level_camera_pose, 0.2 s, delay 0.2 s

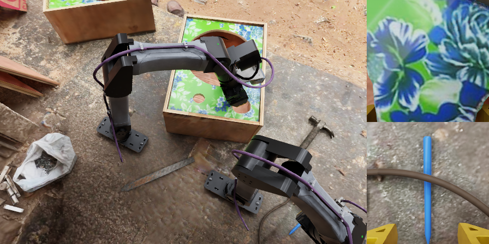R 390 784 -4, 25 95 17, 61 -2 -79, 39. L 178 694 406, 41 91 7, 24 -3 -97, 63. Camera 866, 0 92 39, 100 0 0
R598696249525595517561498421039 L545673351541591507524497403063

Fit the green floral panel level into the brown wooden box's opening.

R598698247527595516562495422040 L542671350541591505524495403077
